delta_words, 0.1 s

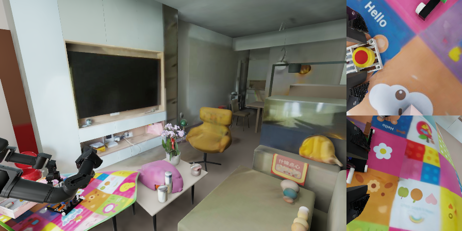R -687 782 1136, -20 86 47, 95 29 -12, 46. L -1060 1002 1252, 1 100 0, -90 1 -44, 48. Camera 1021, 0 24 97, 100 0 0

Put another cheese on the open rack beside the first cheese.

R right 0 open 1 L left 1 up 15 tipaway 0 open 1
